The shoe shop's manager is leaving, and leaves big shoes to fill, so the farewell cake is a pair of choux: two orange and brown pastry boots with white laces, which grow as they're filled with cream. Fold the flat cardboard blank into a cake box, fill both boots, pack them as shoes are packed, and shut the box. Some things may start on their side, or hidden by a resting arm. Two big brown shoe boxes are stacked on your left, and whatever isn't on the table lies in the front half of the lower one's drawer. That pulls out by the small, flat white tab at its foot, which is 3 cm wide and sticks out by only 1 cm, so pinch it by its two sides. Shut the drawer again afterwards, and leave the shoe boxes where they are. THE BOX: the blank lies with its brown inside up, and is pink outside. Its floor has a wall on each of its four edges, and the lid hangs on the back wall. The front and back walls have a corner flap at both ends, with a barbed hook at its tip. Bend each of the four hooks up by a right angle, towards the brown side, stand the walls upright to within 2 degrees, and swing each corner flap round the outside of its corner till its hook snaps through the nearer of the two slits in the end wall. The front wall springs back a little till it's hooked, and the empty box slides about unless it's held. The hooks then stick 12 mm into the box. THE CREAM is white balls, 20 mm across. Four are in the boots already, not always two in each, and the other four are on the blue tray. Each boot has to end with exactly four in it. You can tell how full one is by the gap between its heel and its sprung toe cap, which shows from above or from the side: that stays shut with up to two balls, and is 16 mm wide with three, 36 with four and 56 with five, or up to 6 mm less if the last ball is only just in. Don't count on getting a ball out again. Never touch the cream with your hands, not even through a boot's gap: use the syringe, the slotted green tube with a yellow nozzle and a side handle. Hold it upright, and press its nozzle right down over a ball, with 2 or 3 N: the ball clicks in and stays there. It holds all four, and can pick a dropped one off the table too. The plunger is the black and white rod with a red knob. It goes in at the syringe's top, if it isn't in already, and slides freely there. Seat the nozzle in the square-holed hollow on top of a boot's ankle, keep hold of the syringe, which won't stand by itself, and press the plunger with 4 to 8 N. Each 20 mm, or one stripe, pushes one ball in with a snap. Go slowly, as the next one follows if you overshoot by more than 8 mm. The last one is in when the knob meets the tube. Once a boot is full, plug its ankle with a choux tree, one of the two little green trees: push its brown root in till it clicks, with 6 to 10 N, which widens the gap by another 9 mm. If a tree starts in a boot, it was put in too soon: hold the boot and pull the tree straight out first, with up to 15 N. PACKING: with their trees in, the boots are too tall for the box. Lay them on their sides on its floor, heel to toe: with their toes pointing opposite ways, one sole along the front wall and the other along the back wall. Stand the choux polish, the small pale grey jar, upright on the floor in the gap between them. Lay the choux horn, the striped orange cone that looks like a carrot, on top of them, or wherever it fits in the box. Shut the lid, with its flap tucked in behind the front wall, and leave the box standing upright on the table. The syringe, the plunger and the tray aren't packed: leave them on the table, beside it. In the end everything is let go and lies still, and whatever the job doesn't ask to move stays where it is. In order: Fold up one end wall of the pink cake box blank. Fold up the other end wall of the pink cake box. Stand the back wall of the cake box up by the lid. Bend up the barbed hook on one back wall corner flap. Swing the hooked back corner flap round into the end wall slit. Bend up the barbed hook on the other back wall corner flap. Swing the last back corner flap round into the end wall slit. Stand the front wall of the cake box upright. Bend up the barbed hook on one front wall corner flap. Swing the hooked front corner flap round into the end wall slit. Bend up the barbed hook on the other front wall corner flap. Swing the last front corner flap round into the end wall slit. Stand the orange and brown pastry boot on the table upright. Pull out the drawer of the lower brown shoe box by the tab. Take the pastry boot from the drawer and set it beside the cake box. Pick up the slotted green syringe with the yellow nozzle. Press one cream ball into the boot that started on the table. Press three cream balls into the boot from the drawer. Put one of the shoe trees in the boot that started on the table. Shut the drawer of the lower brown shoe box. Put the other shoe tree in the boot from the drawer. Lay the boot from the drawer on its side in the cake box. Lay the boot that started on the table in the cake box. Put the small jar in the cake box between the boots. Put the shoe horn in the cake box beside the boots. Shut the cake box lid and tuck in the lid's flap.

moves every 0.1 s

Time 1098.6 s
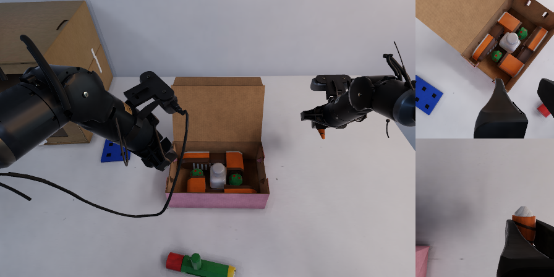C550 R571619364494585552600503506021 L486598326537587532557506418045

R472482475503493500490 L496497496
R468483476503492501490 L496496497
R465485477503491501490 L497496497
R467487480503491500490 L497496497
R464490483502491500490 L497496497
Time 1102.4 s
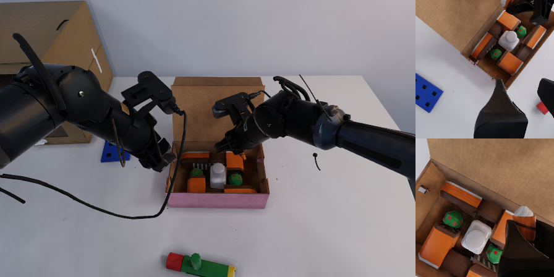C550 R516619348472586543587503550021 L485597325537587532556507418045

R499522502
R499522501
R499519501
R499515501
R499513500
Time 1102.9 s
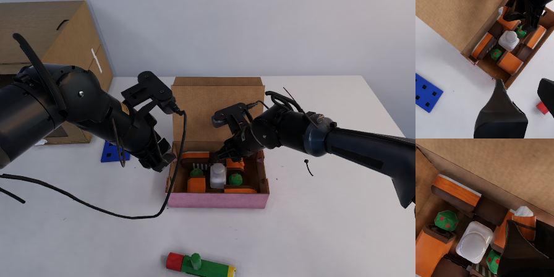C550 R516627349473586543587503550021 L485597325537587532556507418045

R500509500
R500509499
R500509499
R500511500
R499511500
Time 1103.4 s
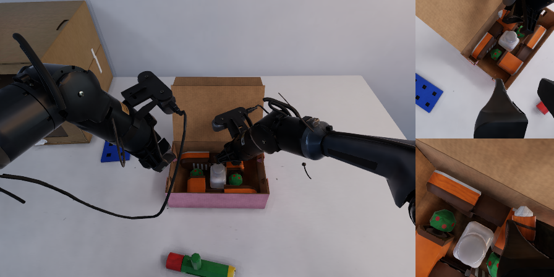C550 R516630349472586543587503550021 L485597325537587532556507418045

R499508499
R500504499
R500502499
R500502499
R500502499
R500502499
hold
R500502499
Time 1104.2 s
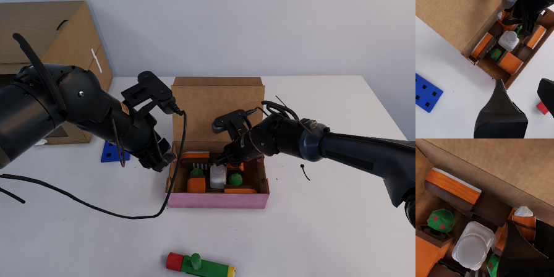C550 R516631349472586543587503550021 L485597325537587532556507418045

hold
hold
hold
hold
R501501499500499500516 L487501493501492499500
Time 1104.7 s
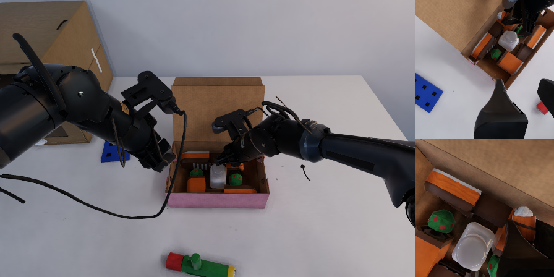C550 R516631349472585544586503550024 L485597325536587533557507418045

R501501499499499500516 L474501486501484498500
R504488494499499500510 L465503481501478497500
R506475489 L463504481502476496500
R508462487 L465505482502477496500
R508453488 L468504484502479497500
